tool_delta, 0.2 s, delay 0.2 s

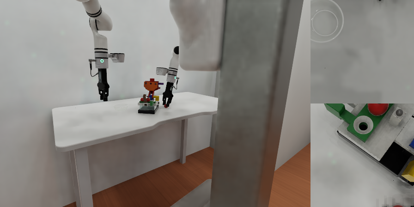R 70 246 986, -18 98 -10, -46 0 89, 35. L -244 158 746, -1 100 -2, 63 -1 -77, 30. Camera 273, 0 24 97, 100 0 0

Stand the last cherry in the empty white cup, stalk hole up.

R500499505500500500494 L500500500500500500501
